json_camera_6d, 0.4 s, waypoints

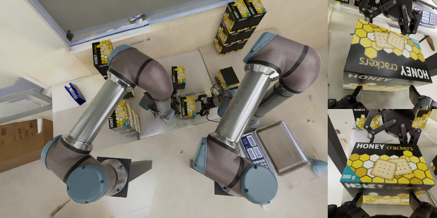R 231 -10 1148, -62 24 75, -5 -96 26, 88. L 112 2 1152, 58 52 63, 1 76 -64, 88. Camera 1175, -4 -29 -96
{"right": {"position": [0.231, -0.010, 1.148], "rotation": [-0.782, -0.124, -0.611, -0.051, -0.964, 0.262], "gripper": 0.088}, "left": {"position": [0.112, 0.002, 1.152], "rotation": [0.813, -0.383, -0.438, 0.013, 0.764, -0.645], "gripper": 0.088}}

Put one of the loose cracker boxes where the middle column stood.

{"right": {"position": [0.221, -0.011, 1.148], "rotation": [-0.782, -0.121, -0.611, -0.054, -0.964, 0.260], "gripper": 0.088}, "left": {"position": [0.124, 0.001, 1.152], "rotation": [0.814, -0.381, -0.439, 0.013, 0.767, -0.641], "gripper": 0.088}}
